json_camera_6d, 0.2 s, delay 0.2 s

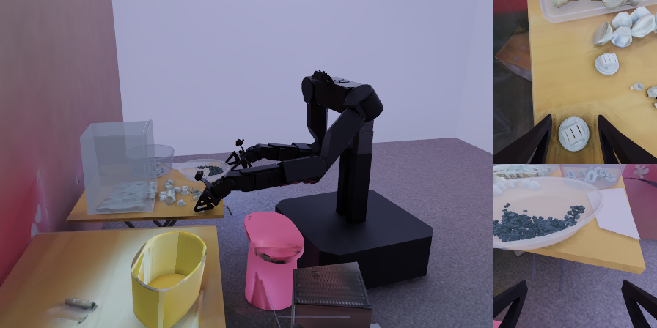R -80 12 2219, -88 45 -15, -32 -32 89, 99. L -183 162 1754, -74 59 33, 15 -34 93, 49. Camera 772, 0 -94 -34
{"right": {"position": [-0.080, 0.012, 2.219], "rotation": [-0.351, -0.834, -0.425, -0.318, -0.320, 0.892], "gripper": 0.099}, "left": {"position": [-0.183, 0.162, 1.754], "rotation": [-0.656, -0.737, -0.163, 0.148, -0.337, 0.930], "gripper": 0.049}}

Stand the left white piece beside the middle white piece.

{"right": {"position": [-0.080, 0.012, 2.219], "rotation": [-0.351, -0.834, -0.425, -0.318, -0.320, 0.892], "gripper": 0.099}, "left": {"position": [-0.184, 0.140, 1.748], "rotation": [-0.661, -0.733, -0.160, 0.150, -0.338, 0.929], "gripper": 0.050}}
